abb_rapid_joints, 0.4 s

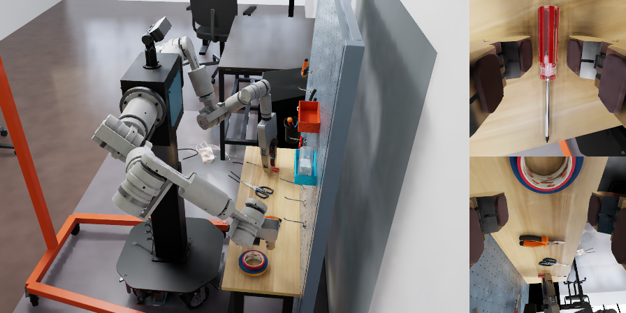R joints -130 -29 -88 94 -26 54 75, 444 -395 122, -2 52 -85, -99 8 8, 101. L joints -110 -99 128 -108 -4 123 -23, 484 245 15, 11 -4 -99, -35 -94 0, 52. Camera 490 -1623 1359, -8 82 -56, 99 10 0
T_ROB_R: MoveAbsJ [-130.1,-28.8,-87.9,94.4,-25.7,54.4,75.2], vmax, fine, tool0;
T_ROB_R: g_MoveTo 101.0;
T_ROB_L: MoveAbsJ [-110.5,-99.4,128.2,-108.2,-4.5,123.2,-23.5], vmax, fine, tool0;
T_ROB_L: g_MoveTo 51.9;

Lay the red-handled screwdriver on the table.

T_ROB_R: MoveAbsJ [-130.5,-28.7,-87.8,94.3,-25.6,54.3,74.9], vmax, fine, tool0;
T_ROB_R: g_MoveTo 100.6;
T_ROB_L: MoveAbsJ [-110.9,-97.9,129.2,-108.1,-6.5,122.5,-25.0], vmax, fine, tool0;
T_ROB_L: g_MoveTo 18.9;
